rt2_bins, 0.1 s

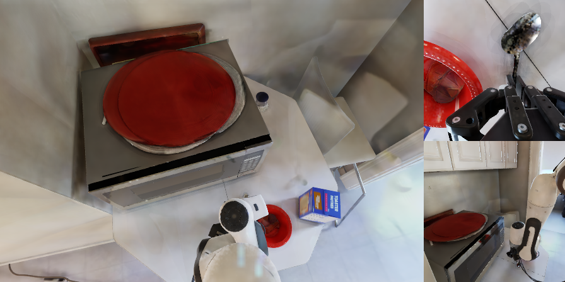R 487 8 24, 18 -18 -97, 49 87 -7, 10. Camera 344 131 923, 45 -3 -89, -7 -100 0

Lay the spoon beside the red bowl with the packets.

0 128 128 128 128 127 128 255
